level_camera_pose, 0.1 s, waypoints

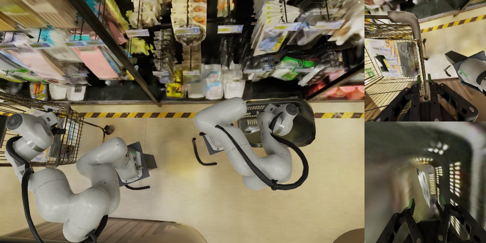R 437 1483 284, -13 99 0, -7 -1 100, 75. L -787 1069 168, -14 99 2, 98 14 -10, 24. Camera 1687, -10 98 20, 99 10 0
R609871321487599500493499600075 L303767292486599502598514490024

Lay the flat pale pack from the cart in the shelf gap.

R609873321487599500493499600075 L303767292486599502598514489024
